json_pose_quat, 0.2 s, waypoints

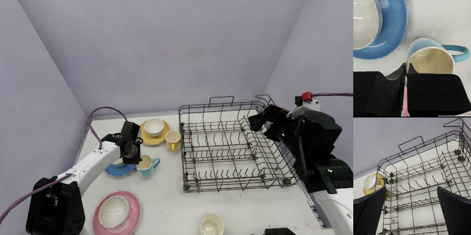R 325 -300 369, 97 -4 -23, -13 -92 -38, 88. L 356 199 105, 40 0 -92, 1 -100 0, 5. Camera -44 15 812, 69 -3 -73, -7 -100 -3
{"right": {"position": [0.325, -0.300, 0.369], "rotation": [0.110, -0.765, 0.172, -0.611], "gripper": 0.088}, "left": {"position": [0.356, 0.199, 0.105], "rotation": [0.001, 0.979, 0.005, 0.205], "gripper": 0.005}}

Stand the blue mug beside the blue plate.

{"right": {"position": [0.325, -0.299, 0.369]}, "left": {"position": [0.357, 0.200, 0.105], "rotation": [0.002, 0.979, 0.002, 0.206], "gripper": 0.000}}
